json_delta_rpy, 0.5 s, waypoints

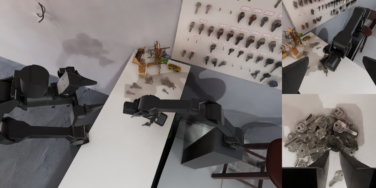R 138 28 42, 31 -10 -94, -47 -88 -6, 16. L 66 213 403, 33 -80 -51, -92 -38 1, 86. Camera -178 49 883, 46 3 -89, 3 -100 -2

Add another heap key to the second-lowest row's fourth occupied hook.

{"right": {"position": {"x": -54.9, "y": 0.6, "z": -7.3}, "rotation": {"roll": -5.9, "pitch": -0.4, "yaw": -2.8}}, "left": {"position": {"x": 0.0, "y": 0.0, "z": 0.2}, "rotation": {"roll": 0.1, "pitch": 0.1, "yaw": -0.1}}}
